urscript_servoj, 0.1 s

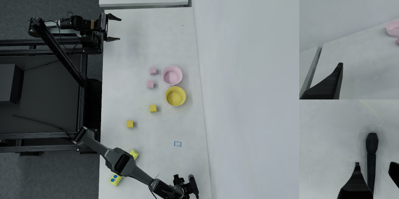R joints -33 147 -135 17 69 -55, 500 -556 41, 32 10 -94, 26 -97 -2, 50. L joints -3 -1 -1 5 22 13, 179 297 160, 96 -1 -27, -10 -94 -33, 100. Camera 331 -473 1297, 1 29 -96, 100 -3 0
servoj([-0.5840, 2.5655, -2.3566, 0.3048, 1.2099, -0.9590]) # right
rq_move(128) # right
servoj([-0.0578, -0.0094, -0.0094, 0.0919, 0.3838, 0.2304]) # left
rq_move(0) # left

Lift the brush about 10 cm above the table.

servoj([-0.5845, 2.5746, -2.3469, 0.3059, 1.1865, -0.9597]) # right
rq_move(142) # right
